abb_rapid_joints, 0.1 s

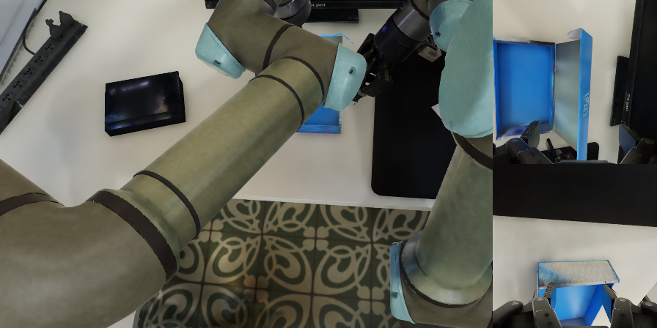R joints 65 -75 119 -115 -58 -101, 487 -226 74, -3 60 -80, -95 24 22, 54. L joints 39 -69 91 -133 -85 63, 561 -140 210, 29 -21 -94, 87 -35 34, 88. Camera 12 12 902, 42 3 -91, -27 -95 -16
T_ROB_R: MoveAbsJ [65.2,-75.3,119.2,-115.3,-58.0,-101.2], vmax, fine, tool0;
T_ROB_R: g_MoveTo 53.6;
T_ROB_L: MoveAbsJ [38.9,-68.8,91.3,-132.6,-85.5,63.2], vmax, fine, tool0;
T_ROB_L: g_MoveTo 87.6;

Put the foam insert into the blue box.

T_ROB_R: MoveAbsJ [65.0,-77.3,120.5,-114.8,-57.8,-100.0], vmax, fine, tool0;
T_ROB_R: g_MoveTo 31.0;
T_ROB_L: MoveAbsJ [39.9,-69.8,92.0,-132.1,-86.3,61.5], vmax, fine, tool0;
T_ROB_L: g_MoveTo 63.2;
